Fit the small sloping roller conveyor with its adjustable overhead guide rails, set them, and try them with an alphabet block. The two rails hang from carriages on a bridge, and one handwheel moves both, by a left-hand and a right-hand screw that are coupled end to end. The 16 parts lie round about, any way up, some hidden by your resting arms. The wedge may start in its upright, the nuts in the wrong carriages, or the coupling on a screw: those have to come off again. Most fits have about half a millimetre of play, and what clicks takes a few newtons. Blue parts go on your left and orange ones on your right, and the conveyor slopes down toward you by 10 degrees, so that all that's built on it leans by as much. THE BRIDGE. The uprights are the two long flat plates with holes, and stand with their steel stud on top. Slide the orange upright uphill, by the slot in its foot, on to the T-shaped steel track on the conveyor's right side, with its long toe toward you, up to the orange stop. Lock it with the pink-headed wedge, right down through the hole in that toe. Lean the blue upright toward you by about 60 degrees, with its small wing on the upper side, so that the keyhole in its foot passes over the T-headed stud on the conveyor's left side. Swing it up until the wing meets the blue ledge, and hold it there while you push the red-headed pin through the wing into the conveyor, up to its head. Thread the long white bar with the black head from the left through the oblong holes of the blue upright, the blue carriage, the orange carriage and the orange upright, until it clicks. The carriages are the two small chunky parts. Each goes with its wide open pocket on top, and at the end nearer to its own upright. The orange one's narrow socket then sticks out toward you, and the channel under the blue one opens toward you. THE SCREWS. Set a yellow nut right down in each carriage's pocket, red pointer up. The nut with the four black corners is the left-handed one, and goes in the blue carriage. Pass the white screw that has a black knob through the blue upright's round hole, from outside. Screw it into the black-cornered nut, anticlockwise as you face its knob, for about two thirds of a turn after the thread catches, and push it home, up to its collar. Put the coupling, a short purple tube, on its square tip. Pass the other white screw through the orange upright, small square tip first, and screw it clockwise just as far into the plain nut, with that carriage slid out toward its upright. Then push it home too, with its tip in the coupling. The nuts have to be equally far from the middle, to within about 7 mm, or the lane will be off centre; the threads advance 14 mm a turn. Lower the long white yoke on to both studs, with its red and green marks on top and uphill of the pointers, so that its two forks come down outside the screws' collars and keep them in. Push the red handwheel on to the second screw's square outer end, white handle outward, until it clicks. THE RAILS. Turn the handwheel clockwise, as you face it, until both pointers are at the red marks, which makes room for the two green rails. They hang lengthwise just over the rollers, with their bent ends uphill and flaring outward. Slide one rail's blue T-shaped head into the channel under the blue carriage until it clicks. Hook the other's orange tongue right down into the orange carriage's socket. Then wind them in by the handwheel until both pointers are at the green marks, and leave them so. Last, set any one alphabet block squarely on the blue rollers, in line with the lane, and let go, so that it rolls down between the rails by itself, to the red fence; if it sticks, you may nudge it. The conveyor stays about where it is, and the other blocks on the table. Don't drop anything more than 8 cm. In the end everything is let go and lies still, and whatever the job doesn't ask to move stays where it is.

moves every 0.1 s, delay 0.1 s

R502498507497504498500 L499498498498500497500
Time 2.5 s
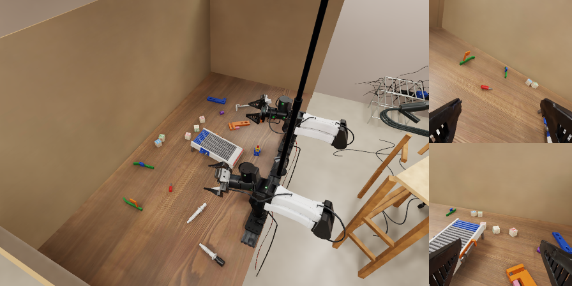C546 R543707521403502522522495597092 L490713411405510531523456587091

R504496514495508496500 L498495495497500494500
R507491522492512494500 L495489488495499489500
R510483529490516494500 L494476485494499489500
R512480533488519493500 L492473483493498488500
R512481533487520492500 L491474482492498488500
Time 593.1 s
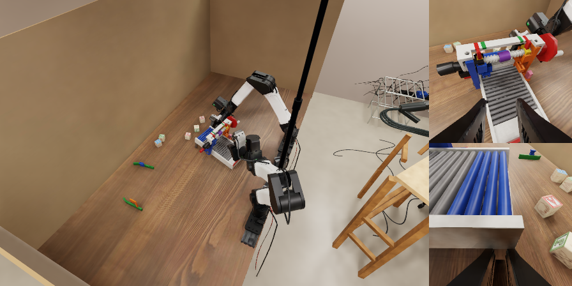C546 R490753519439546435423484561012 L518718466454535582587498550032

R501501499501499501489
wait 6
R498498497501498502490
R496496495501497503490
R494493493500496504490
R492491492500495505490
R490488491500494506490
R488486489500493507490
R486483487500492508490
R484481485500491509490
R482478482500490510490
R481478482500490511490
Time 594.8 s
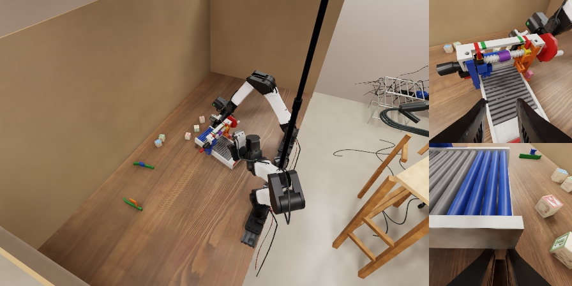C546 R490753519440547435422484561012 L518718466454535582587498550032

R479477479499489511490
R477475476498487512490
R477475476498487512490
R477475475497487512490
R477474474497486512490
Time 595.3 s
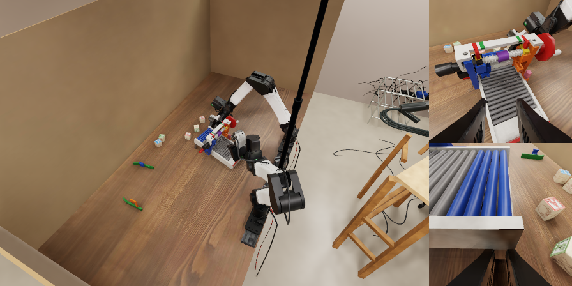C546 R489753518442547434421484559012 L518718466454535582587498550032

R476474473497486512490
R476474472496485513490
R476474472496486513490
R476473471496485513490
R476473471496485512490
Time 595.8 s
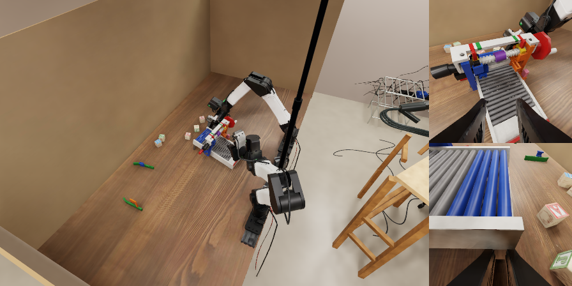C546 R486753516445547431418484554012 L518718466454535582587498550032

R476473470495485512490
R477473471495486512490
R478473471494487512490
R480473472494488512490
R482473474494489512490
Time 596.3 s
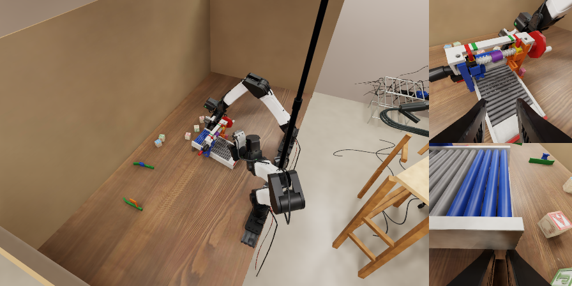C546 R483753514449548428415484550012 L518718466454535582587498550032

R483473474494490512490
R483473475494490512490
R484476478494491511490
R485478482495492510490
R485479485495493509490
R486481488496494509490
R486481488496494509490
R487484490496495508490
R489487492497496506490
R490489494497496506490
R491492495497497505490
R492494497498498504490
R493496499498498503490
R494498500498499502490
R494498500498499502490
R494498499498499502490
R494498499498499502490
R494498499498499502490
R494498498498499502490
R494498498498499502490
R494498499498499502490
R494498500498499502490
R494498500
R494498500
R494498500
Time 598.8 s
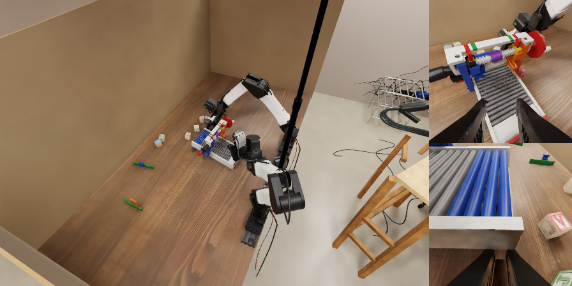C546 R482752514449547428415483550015 L518718465454536581587498550032

R497499501499500501523 L490491501500499499500
R500499503500501500523 L481481502500499498500
R501500502500501499517 L469474503500496497500
R503502500499502496500 L464470504501496497500
R503502499498502495500 L463476503499496497500
R506495506499502497500 L463482501498496497500
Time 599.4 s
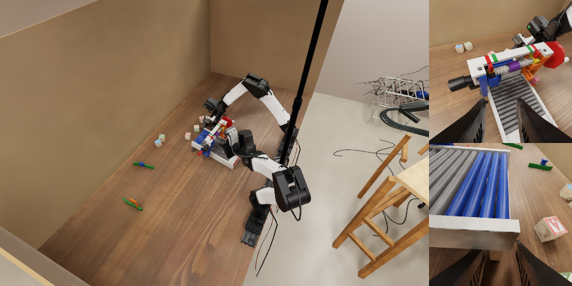C546 R482752514448546428415478548034 L504712464448541575581495559032

R508489513499502499500 L462483501498495497500
R509482519500502500500 L460484500498494497500
R506482519 L472487502499497498500
R507477519501503501500 L471489501499497499500
R511474518 L466492499498495498500
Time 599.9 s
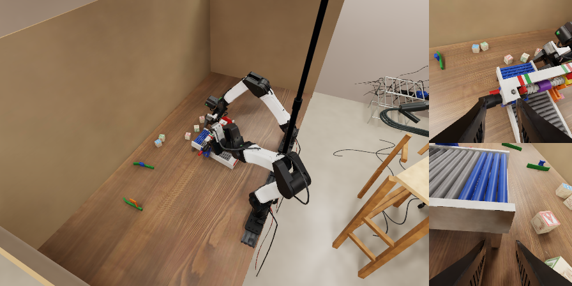C546 R485749519447545428415477548034 L490709463443546568575494566032

R513474519501503499500 L461492497498494497500
R512479518500507497500 L459494497498493497500
R514485514499511493500 L458496498498493498500
R519492509497514487500 L456499498498493497500
R518500506495513485500 L469499498498495498500
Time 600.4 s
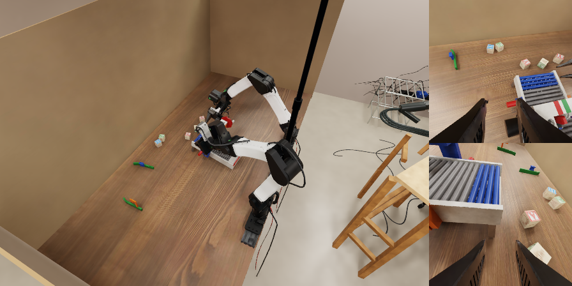C546 R488742524443544431418475552034 L475710461439552560567494574032

R516504506496513484500 L469501498499495498505
R516506507496513484500 L465503497499495498505
R518506507496513483500 L456507496498493497500
R515504507497512486500 L467504497498495498500
R518501509498514486500 L468505497499494499500
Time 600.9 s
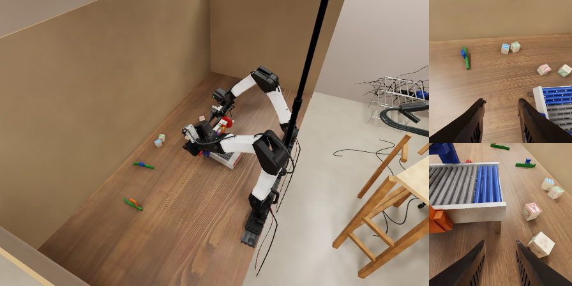C546 R492742526440548435422484560034 L461714459436557552559494580037

R522498510498517486500 L464508496499493499500
R525495512498520485500 L456513493498490498500
R521497511497518486500 L464509494498492499500
R522499511496518486500 L465509494499492500500
R525501511496520485500 L462511493499491500500
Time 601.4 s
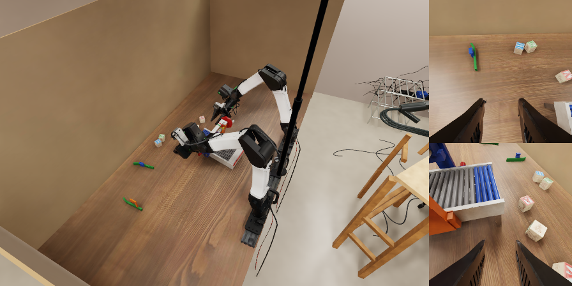C546 R498737529434551445431488571034 L449720459435561545553494584037

R528500511496522485500 L456517491498489499500
R521500510497518487500 L466514491498491499500
R522501510496519487500 L467514492498492499500
R524503511496520486500 L464515493498492499500
R528502512495522485500 L459521492498491499500
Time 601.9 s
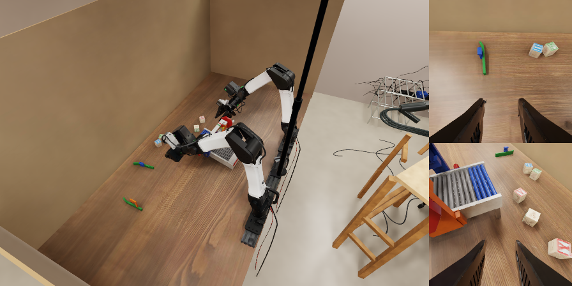C546 R504734531430555454442493581034 L438727458433564539547495588037

R521502511496519488500 L470519491498492499500
R524504511496520487500 L472521494498493498500
R528505510495522486500 L468521499498493499500
R530503511495523485500 L465525500498493499500
R532501513495525485500 L470535496497493497500
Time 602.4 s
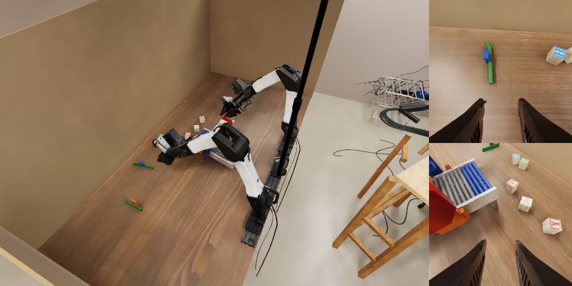C546 R511730534426559467456496590034 L427737459434567533542497591037

R534502514494527485500 L474539493497494496500
R531505513494525486500 L479531492497495497500
R533504514494527485500 L485517492498496499500
R537504516494530484500 L489505494499496501500
R541501518495532484500 L490498495500497502500
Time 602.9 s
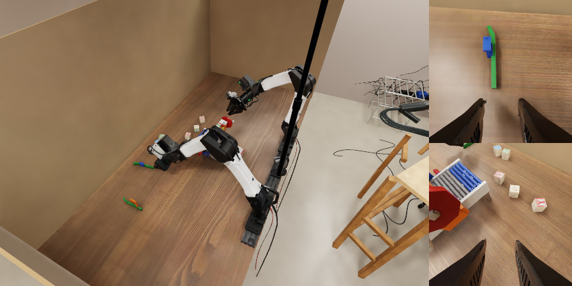C546 R520725537427565482478502598034 L423749458436571529539498592037

R541499520495534485500 L490499494500497502500
R540496521496535486500 L491499495500497501500
R539493523496535487500 L492500495500497501500
R540492523496535487500 L493501495500497501500
R540488524497535488500 L496503495
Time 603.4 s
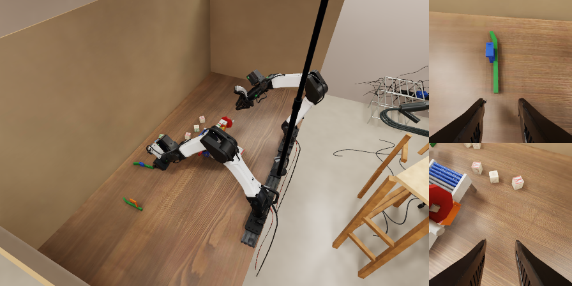C546 R534718542434575504513506599034 L421748457435570528538498593037

R538485524499535488500 L498502497
R535486522499533489500
R529492519499528491500
R526495518499525492500
R525496515499522492500
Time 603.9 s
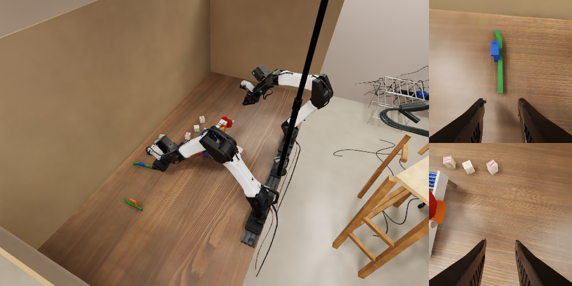C546 R543714545445582518538505593034 L420749456434570527537498593037

R524495514500521492500
R522494513500519493500
R520495512500517494500
R519496511500516495500
R519496510500515495500
